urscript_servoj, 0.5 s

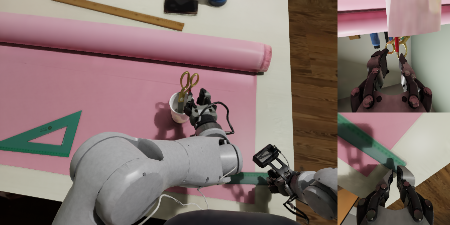R joints 72 -64 -96 -131 30 -3 9, 328 -260 42, 24 20 -95, 65 -76 0, 7. L joints -43 -109 50 -90 53 -46 -57, 543 4 161, 90 24 -38, -20 97 12, 21. Camera 181 52 855, 39 4 -92, 9 -100 0
servoj([1.2518, -1.1235, -1.6750, -2.2833, 0.5286, -0.0542, 0.1492]) # right
rq_move(240) # right
servoj([-0.7489, -1.9019, 0.8719, -1.5702, 0.9177, -0.8054, -1.0019]) # left
rq_move(211) # left

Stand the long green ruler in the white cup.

rq_move(242) # right
servoj([-0.8432, -1.9017, 0.8019, -1.6664, 0.8065, -0.8122, -1.0641]) # left
rq_move(208) # left
